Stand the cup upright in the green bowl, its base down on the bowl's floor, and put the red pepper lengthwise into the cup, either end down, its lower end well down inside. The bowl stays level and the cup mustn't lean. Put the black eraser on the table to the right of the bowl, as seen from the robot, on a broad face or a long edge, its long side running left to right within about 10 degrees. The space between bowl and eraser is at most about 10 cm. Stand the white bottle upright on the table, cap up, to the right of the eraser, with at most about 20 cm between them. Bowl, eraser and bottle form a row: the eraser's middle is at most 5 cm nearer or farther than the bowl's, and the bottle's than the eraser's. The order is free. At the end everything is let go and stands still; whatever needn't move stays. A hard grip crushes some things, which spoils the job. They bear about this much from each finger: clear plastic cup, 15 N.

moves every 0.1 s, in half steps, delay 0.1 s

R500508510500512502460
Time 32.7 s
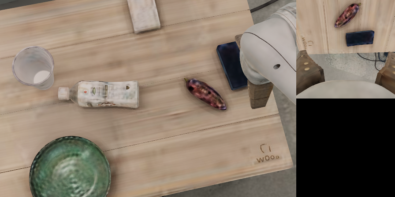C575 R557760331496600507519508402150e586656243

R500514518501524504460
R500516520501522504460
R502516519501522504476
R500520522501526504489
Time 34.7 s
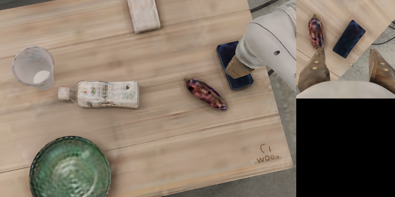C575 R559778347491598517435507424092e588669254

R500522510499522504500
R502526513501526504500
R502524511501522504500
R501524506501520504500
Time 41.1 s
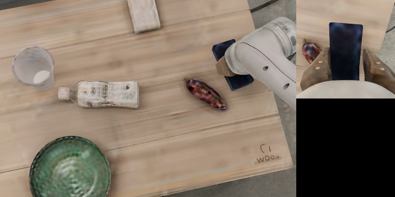C575 R556793348490597524407500462068e589676258

R483494482500488500490
R481492480500486500490
R481492480500486500490
R481494480500486500490
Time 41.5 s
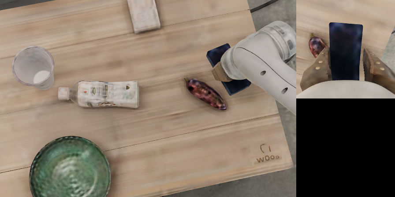C575 R552792345488597522411500454068e589674257

R488496488500492500490
R488496488500492500490
R485496483502488500490
R481496480502486500490
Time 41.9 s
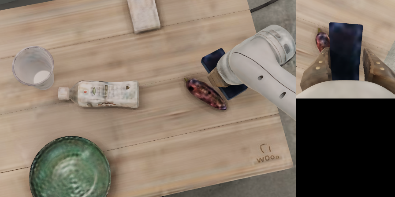C575 R548792341486597521416500446068e589673255

R481496480500486500490
R481494482500486500490
R488496488500492500490
R488498488500492500490
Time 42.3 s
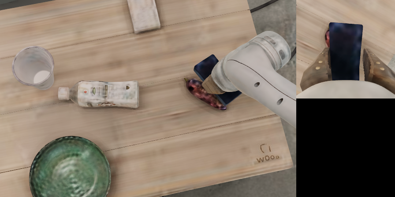C575 R545791337484597520421500439068e590672254

R483498482500488500490
R480496480500486502490
R481496480500486500490
R481498480500486500490
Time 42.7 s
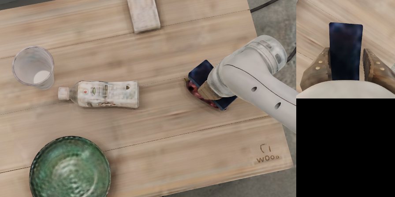C575 R541790334482597518427499432068e590671252

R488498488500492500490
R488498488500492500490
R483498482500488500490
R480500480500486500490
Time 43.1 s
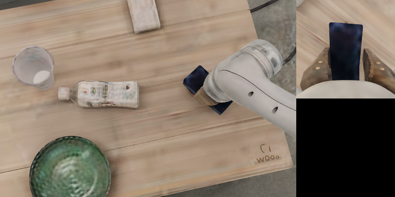C575 R538790330481597517433500426060e590670252

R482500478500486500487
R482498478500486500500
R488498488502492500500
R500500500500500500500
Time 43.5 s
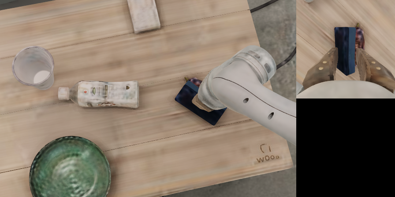C575 R534790326480597515440500420040e590669251

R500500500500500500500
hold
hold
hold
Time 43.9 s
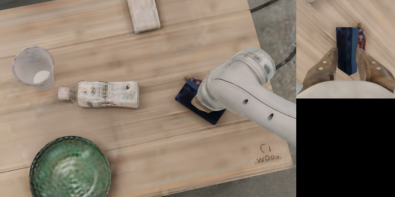C575 R534790326479597515441500420040e590669251

hold
R511502498495500505522
R522502494488500510522
R532504494486504509511
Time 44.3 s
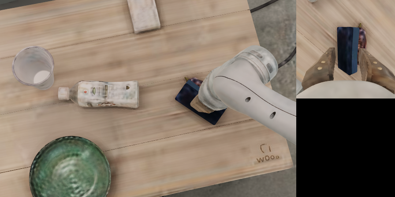C575 R535790325477597512442496419056e590670250

R532506494486504509500
R521506496491502506500
R519512496493502507500
R520518494490502508500
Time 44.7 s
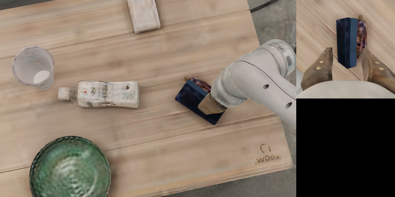C575 R540790324471596504442486420061e594674250

R524524492486502508500
R522524492486500509500
R518520493488502508500
R514522492488502508500
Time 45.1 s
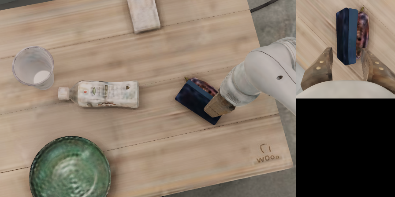C575 R544794322465594496443476422061e596680251

R512520492488500510500
R509520494488502510500
R505518495493502505500
R501516494
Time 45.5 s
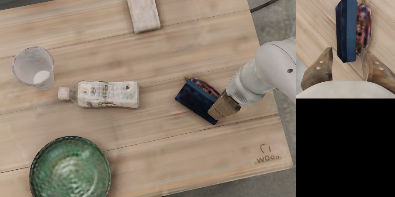C575 R546798321460591489444466424061e597685252

R496508491
R492504488
R495500493
R497496495502500498500
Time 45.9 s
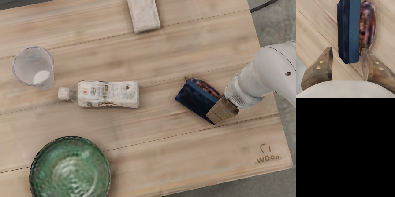C575 R545799319460591488444466424061e598686252

R495496493503500496500
R496494491503502496500
R495494493505502497500
R497496493
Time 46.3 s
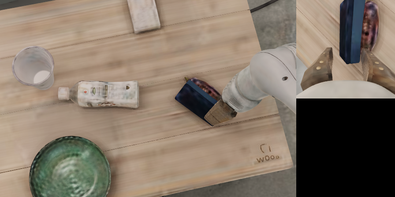C575 R543799318461592491443468424061e598684251

R497496495502500498500
R497498495505500495500
R495500495507500493500
R495500493509500494500
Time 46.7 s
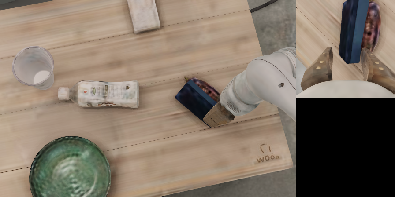C575 R543798317464593494443473423061e598681249

R495498493509500494500
R495498493507500493500
R495498495507500493500
R495500495507500495500
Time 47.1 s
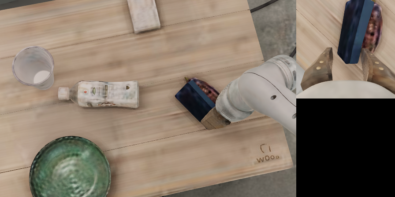C575 R541798315468595500442480421061e597678247

R496498497
hold
hold
hold
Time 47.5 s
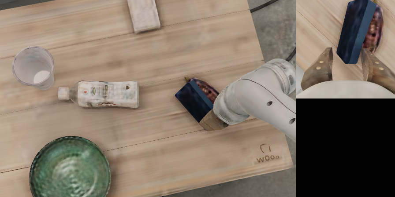C575 R541798315470595502442483421061e597676246

hold
R500508490507510495530
R500514482514520489530
R500510480512516490516
R502512488510514492500
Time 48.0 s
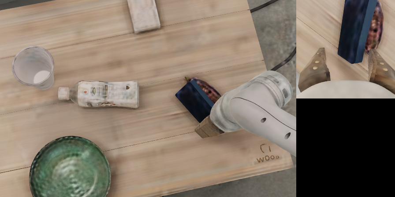C575 R541800313475596511433491426090e596673245

R505522493508518489500
R504524491506516489500
R492518490503508494500
R484516489
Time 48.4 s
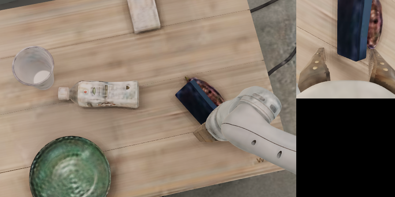C575 R541804311483597519424500435091e595671245

R477514491
R471514494
R472512497
R473508503
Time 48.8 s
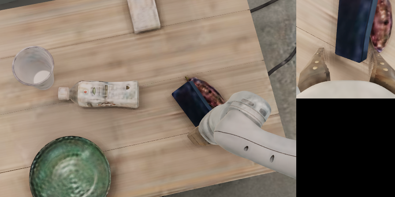C575 R538806310484597519424500435091e593672248

R472506507
R474504509
R476502510
R478502510
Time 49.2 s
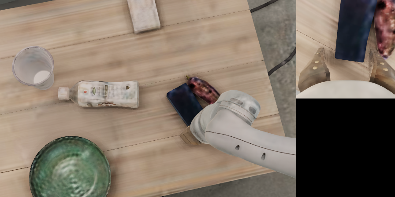C575 R533807311483597519424500435091e592673251

R480502508
R487502506
R489502506
R486502508
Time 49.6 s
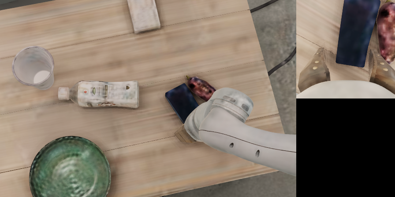C575 R530807312483597519424500435091e590674253

R484502507
R486502508
R489500506
R489500506
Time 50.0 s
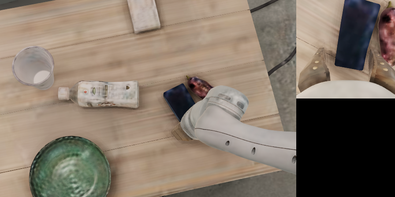C575 R528807313483597519424500435091e589674255

R489500506
R488502508
R489502506
R489502506
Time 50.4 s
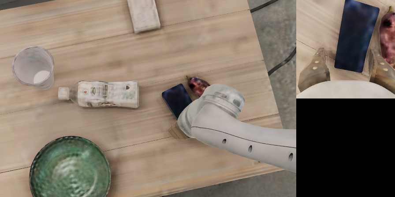C575 R526807314483597519424500435091e588675256

R489500506
R489500506
R489502506
R489502506
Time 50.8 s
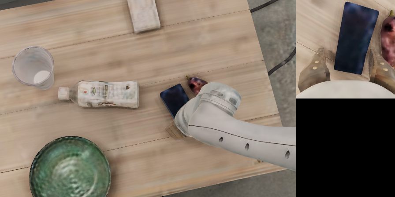C575 R524807315483597519424500435091e587675258

R493500505
R495500503
hold
hold
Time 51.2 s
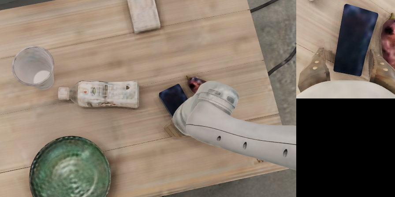C575 R523807316483597519424500435091e587675259

hold
R495502513500516500493
R493502523500530500493
R491502525502528500492
R491502525500526500495
R493502513500514500460
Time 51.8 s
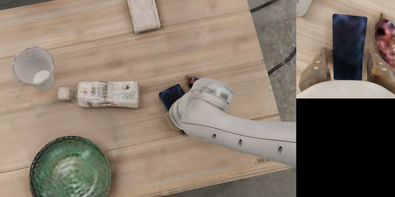C575 R522808320488597522413500451082e586677261

R495500505500502502460
R500500500500500502472
R502502500500502500472
R502502500500500500472
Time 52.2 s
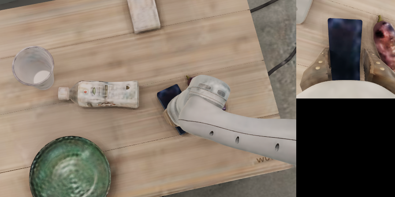C575 R522807321488597523411499454068e585677262

R500490498
R500478498
R502476502
R502476500
